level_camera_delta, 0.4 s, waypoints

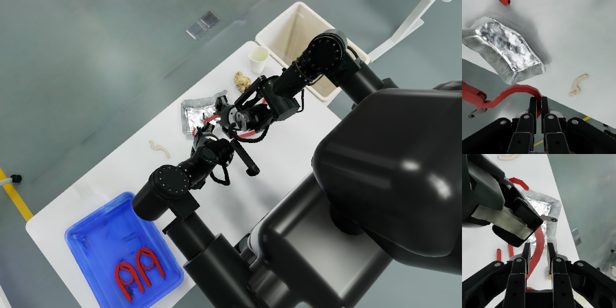R -42 888 368, -39 85 36, -28 -48 83, 25. L -112 922 306, -30 85 43, -44 28 -85, 8. Camera 1121, 0 96 26, 100 0 0

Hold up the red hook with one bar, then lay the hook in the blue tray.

R564424514499485492502 L513480480503499477492
